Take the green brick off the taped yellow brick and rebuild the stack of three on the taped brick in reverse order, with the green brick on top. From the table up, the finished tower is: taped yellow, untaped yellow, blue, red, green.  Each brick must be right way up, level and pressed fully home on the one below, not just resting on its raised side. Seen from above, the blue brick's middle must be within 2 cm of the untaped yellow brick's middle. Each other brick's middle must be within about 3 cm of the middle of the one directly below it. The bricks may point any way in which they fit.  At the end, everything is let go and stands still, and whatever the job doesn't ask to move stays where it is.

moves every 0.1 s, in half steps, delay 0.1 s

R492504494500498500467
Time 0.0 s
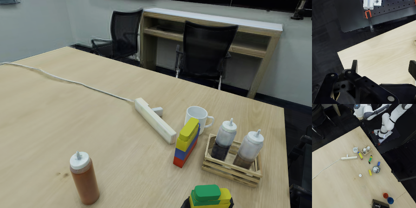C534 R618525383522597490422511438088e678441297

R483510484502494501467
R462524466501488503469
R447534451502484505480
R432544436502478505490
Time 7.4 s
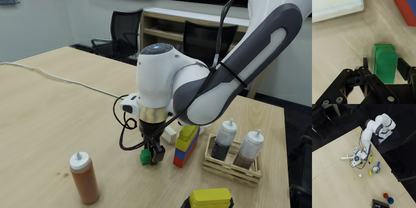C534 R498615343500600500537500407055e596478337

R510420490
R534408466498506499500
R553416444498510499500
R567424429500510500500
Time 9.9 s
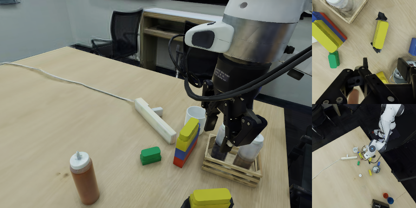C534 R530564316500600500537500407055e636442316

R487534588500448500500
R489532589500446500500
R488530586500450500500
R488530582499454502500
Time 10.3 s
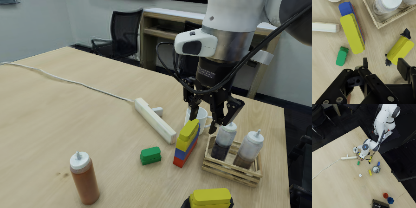C534 R529571335500600500569500428055e631445322

R490524565500462500500
R492520553500468500500
R495512531500478500500
R496506520500488500500
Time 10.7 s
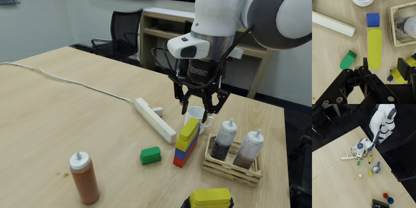C534 R527575345501600500584499445055e627447327

R498502508
hold
hold
hold
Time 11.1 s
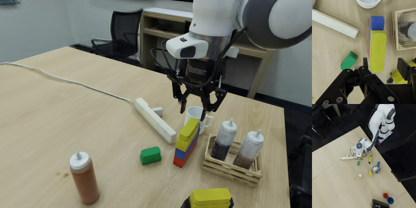C534 R527576347500600500586499448055e626448328

R501514503
R501528503
R498560504
R498578504
R497580501
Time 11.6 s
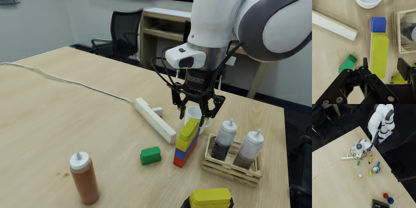C534 R528586347501600499586499449055e622451331

R497566501
R497540501
R497526501
R496510503499502502460
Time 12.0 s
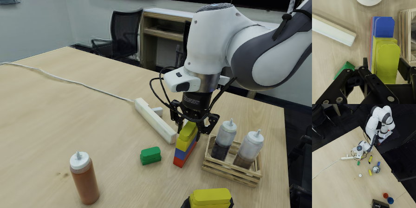C534 R528596347501600499586499449055e617455334

R497504501499502502460
R498502499500500500460
R499502497500500500460
R500500500500500500468
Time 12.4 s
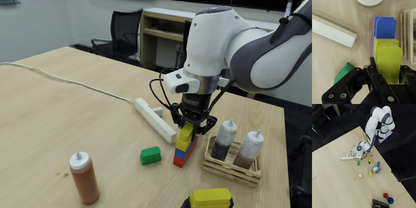C534 R527597348500600499585499448032e616455334

R500500500500500500469
R500502500500500500469
R500490500
R500478500
R497450496500502500490
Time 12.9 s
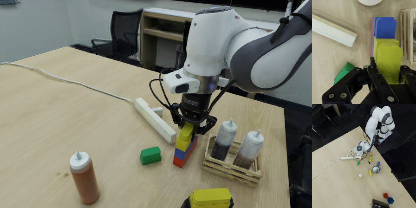C534 R527597348500600499585499448031e617455334

R496430491500504500490
R485418469500514500490
R474420452498524499490
R469424436498528499490
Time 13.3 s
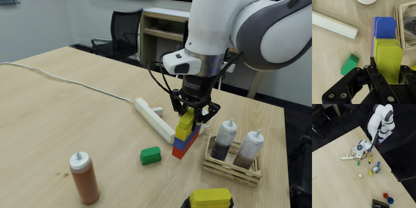C534 R524580342500600499580500440031e623450329

R471426435500532500490
R485436435500536500490
R494444431501538498490
R509472428500542500490
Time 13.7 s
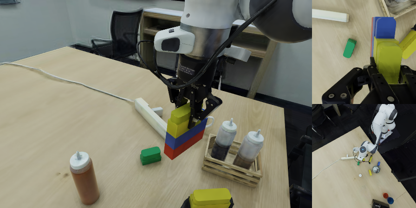C534 R519568330500600499564500423031e626447323

R520496425500546500490
R541530431500544500490
R549546442500542500490
R555548457501536503490
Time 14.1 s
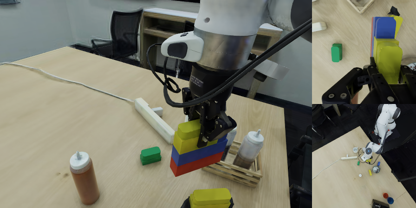C534 R526571314501600499531499405031e629445318

R554542463501530503490
R546530473501524503490
R539524478500518500490
R524514488499512502490
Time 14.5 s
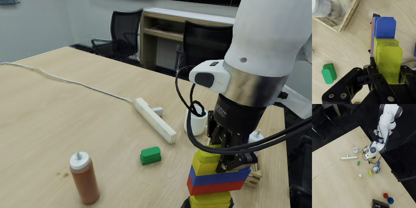C534 R536579308500600499514499401031e632444315

R515506492499506502490
R506500497
R502498496
hold
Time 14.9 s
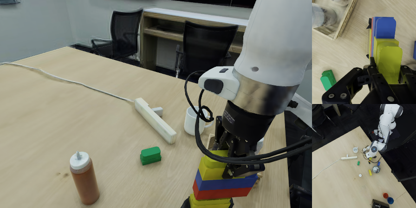C534 R538580307500600499511499401031e633443315

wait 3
R500506500
R500512500
R500520500
R499522502
R499520502
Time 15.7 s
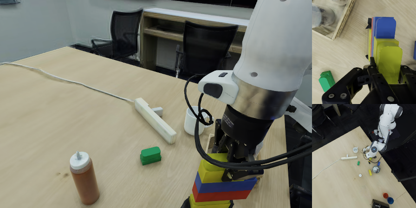C534 R538583307500600499511499401031e631444315

R499518502
R500522500
R500522500
R500516500
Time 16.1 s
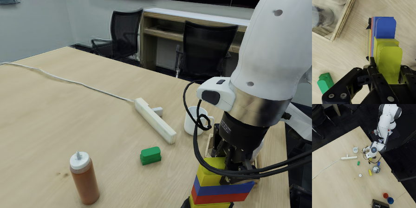C534 R538586307500600499511499401031e629445316

R500512500
R500512500
R500514500
R500512500
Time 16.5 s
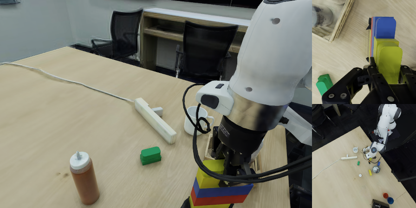C534 R538587307500600499511499401031e628445316

R500512500
R500512500
R500512500
R500512500
R500512500
R500512500
R500512500
R500504500515500501490
R500496500532500504490
R500496500526500503490
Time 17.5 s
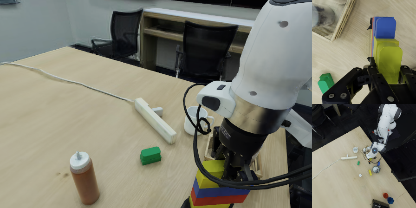C534 R538587307499600506511506401031e628445316

R500498504509502500490
R498498512479502498490
R500496504460500494490
R498494504450498496490
